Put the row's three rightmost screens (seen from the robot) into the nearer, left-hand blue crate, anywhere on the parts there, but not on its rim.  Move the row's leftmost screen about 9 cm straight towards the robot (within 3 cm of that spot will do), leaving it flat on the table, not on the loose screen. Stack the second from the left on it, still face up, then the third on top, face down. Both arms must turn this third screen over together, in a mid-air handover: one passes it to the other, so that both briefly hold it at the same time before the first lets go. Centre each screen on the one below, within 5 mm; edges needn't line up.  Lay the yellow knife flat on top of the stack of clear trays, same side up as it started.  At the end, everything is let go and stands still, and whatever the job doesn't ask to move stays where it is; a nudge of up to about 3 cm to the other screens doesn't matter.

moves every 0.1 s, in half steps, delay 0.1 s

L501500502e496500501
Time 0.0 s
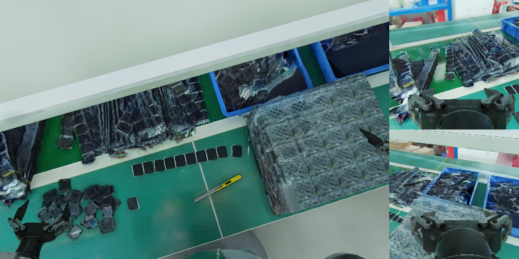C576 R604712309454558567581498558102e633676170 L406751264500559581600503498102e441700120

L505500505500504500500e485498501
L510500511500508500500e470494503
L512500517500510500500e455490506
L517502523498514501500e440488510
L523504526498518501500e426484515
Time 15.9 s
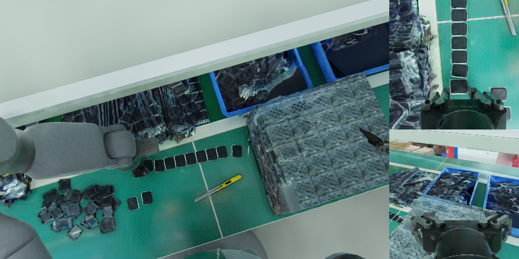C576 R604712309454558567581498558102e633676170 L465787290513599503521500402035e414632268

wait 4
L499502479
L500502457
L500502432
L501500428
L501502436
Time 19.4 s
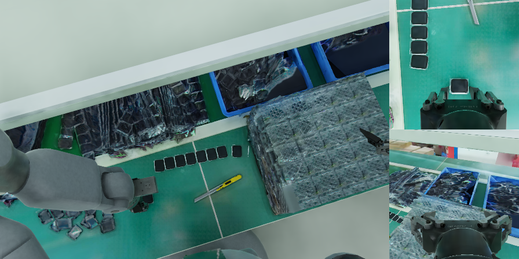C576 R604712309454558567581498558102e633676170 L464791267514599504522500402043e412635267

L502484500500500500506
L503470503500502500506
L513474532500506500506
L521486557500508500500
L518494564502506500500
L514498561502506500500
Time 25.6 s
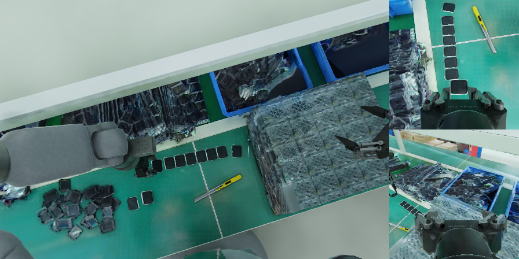C576 R587713305443561555568497574092e638667175 L473776288530596502513498401036e406628261

R471504493498490500494 L501488496499500494490e489492487
R469504493499490498495 L501486496502500492490
R467504492499490498500 L499486494500500492490
R467504492499488498500 L499486494500498492490
R469502493499488498500 L500486498500498492490
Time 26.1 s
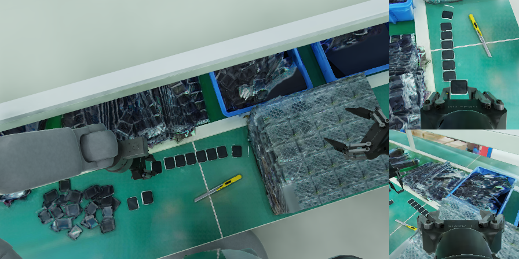C576 R580714304439562549561497579087e640666178 L473772286536593502514497401036e402627256

R469502493498490500500 L499486496500500492490
R473502492500490500500 L501488496
R473504492500490498493 L501488496501498494490
R471504493499490498493 L501488494500498492490
R467504492498490500495 L499490496500500492490
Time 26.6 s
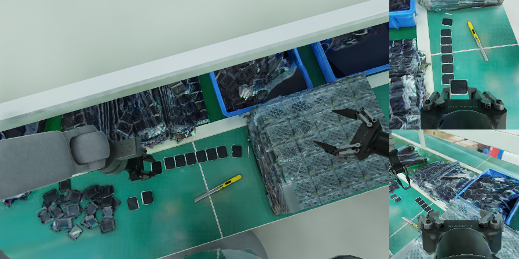C576 R572715302436563543553496585081e642665183 L473769285543590502515495401036e398627252

R469502493498490500500 L501488496500500492490
R469504491499488498500 L501488496500498492490
R469504491499488498500 L499488496501498494490
R469502493499488498500 L499488494501500494490
R473502493498490500500 L501490496499500494490
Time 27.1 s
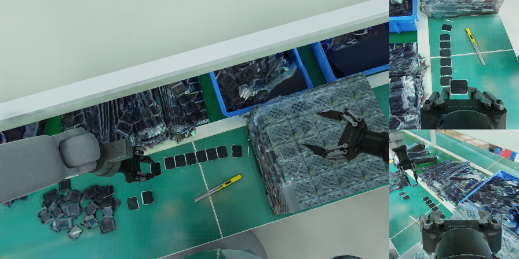C576 R565715301433565537546497589080e644665188 L473766284548588503516495401036e394627248

R473502493498490500494 L501490496500500492490
R471504491499490498494 L500490498500498492490
R467504490499490498495 L499490498500498492490
R469504491500490498500 L499488496502500492490
R471502493500490500500 L499490498501500494490
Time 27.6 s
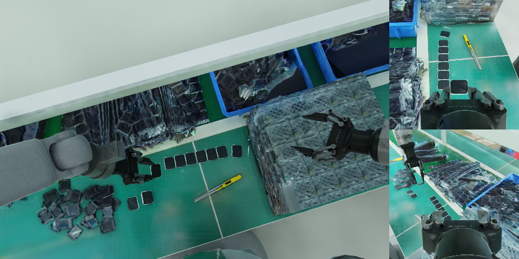C576 R558716299431566531538497592075e647664195 L474764283554584503516493402036e390628244

R469504493498488500500 L501490494499498494490
R469504493499488498500 L501488496500498492490
R473504493499490498500 L499490496500498492490
R473502492500490500494 L499490496499500494490
R471502491500490500494 L499490496499500494490
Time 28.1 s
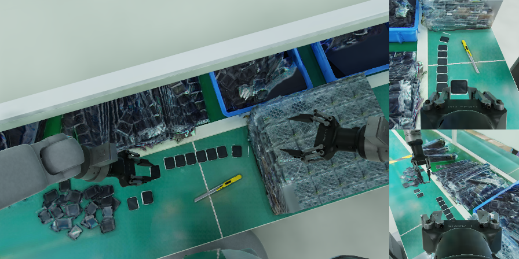C576 R551716298429567524530497595074e649664202 L474761281559580503517491402036e387629240

R471504491500490500500 L500488498502500492490
R469504491502490500500 L499490498502498492490
R469504491502488500500 L499490498500498492490
R469504491500488500500 L499488494500500492490
R471504491500488500500 L499488498502498492490
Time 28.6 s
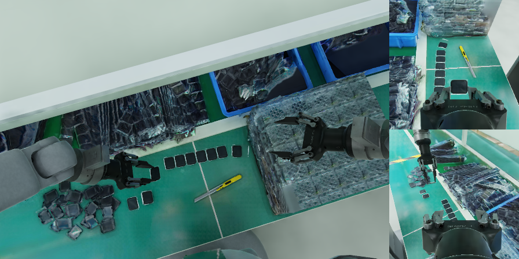C576 R544717296427566518521496598069e650663208 L474758280565576504517490402036e384630236

R479502493500492500500 L498492500
R479502493501492502495 L499492496499500494490
R473502492503490503495 L501488494500500492490
R472504489503490503500 L497488497500498492490
R470504489505488503500e501508521 L499488496500498490490
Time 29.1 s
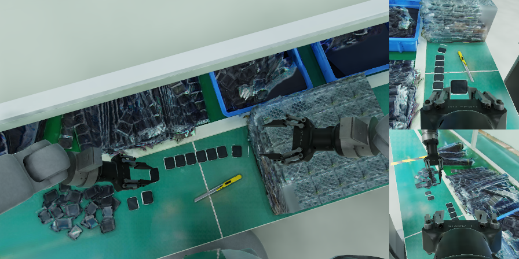C576 R538717294425565513512495599066e650663215 L474755278570572505518489402036e381631232

R470504489505488503500 L499488496500498490490
R470500489503488503500 L497488495500498492490
R479500493501492502500 L499492498
R479500493505492503500 L499490498502500492490
R476500490507490506500 L499486494500500490490
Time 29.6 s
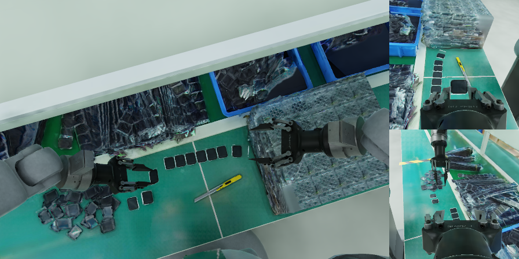C576 R531717292422562508504491600065e650664220 L474752277575566505518487403036e379633227

R471502485507488506500 L495486495500498490490
R472504487507488506500 L499484496500498490490
R470504487505488505500 L497486495501496488490
R480504491503492505500 L499490498500498492490
R481502491505490505494 L497490497500498492490
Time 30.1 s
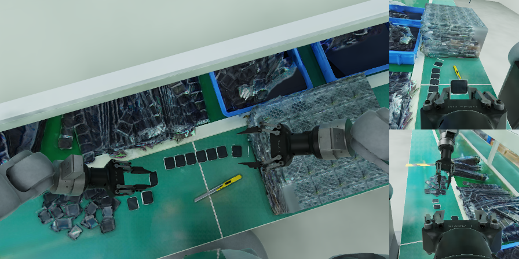C576 R524717289419558504495485599065e650663225 L474749275581558506518485403036e376636222

R478502489507490506494 L499484496500498490490
R472502487508488508495 L498482493499496487490
R473502485508488508500 L499482496499498487490
R478504489507490506500 L497486497500498490490
R478502489506490508500 L497486495500498490490
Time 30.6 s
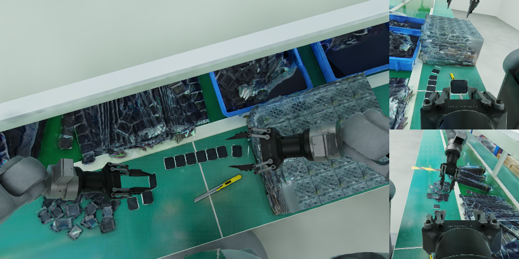C576 R518717286415553500486477596059e650662229 L474744273586550507518483403036e374639217

R475502486508488510500 L498482491501496486490
R475504486510488511500 L498480493501496486490
R475502486510488511500 L498482491499498485490
R475502484510488511500 L498480493499498485490
R475502486510488511500 L496480493499496485490
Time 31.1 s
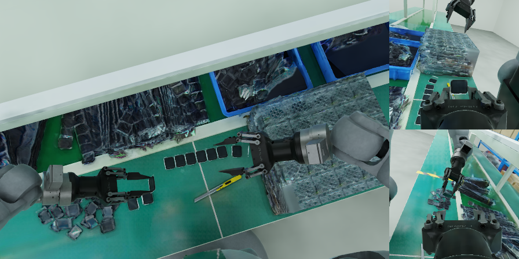C576 R512717283411545495479467592059e649662235 L474739270592539509518480404036e372642212

R475502484510488511500 L498480491500496484490
R479502487510488511500 L498484491499498485490
R479502487509488513494 L496482491499498485490
R477504486511488513494 L498476493502496484490
R475504484511488513500 L498478491500496484490
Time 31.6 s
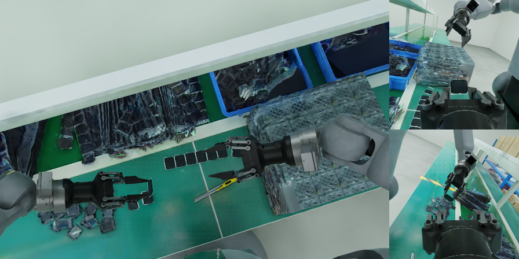C576 R506717279407535489473455585056e648662242 L474734268596526511517478404036e370647207

R482502488508492510500 L498484493498498489490
R482502488508490510500e490488533 L498484493499498487490e494524472
R479502485511488513500e485488544 L498476491500496484490e493530468
R477502484515486514500 L497478489500494482490
R486502490508492510500 L498484493501498488490
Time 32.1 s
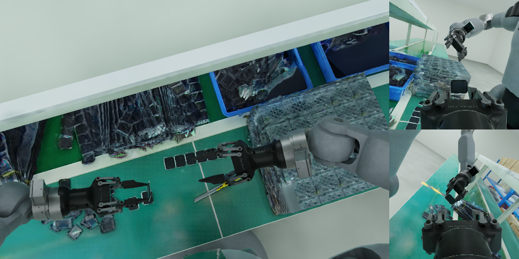C576 R500717276405526483471443577054e645661251 L474728265598512514516474405036e369652201

R484502490508492510500 L498486491498498489490
R481502485511490513500 L498478493499496485490e498520481
R476502482513486515500 L498474489500496482490e498524481
R486502488506492510500e483494537 L498484493501498488490
R486502490508492510500e481492537 L498486493501498488490
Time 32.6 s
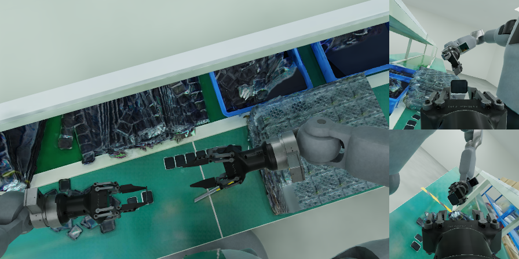C576 R495716272404517477471433568054e641662260 L473722262599499516515472405036e369656198

R482500488513488513500 L498478491500496484490
R477500484513486515500 L499478485500498484490e498516489
R486502490506492508500 L498486491500498490490e499516485
R484502490508492510495 L497488495500498492490
R480498487513490515495e468496546 L499486496500498490490
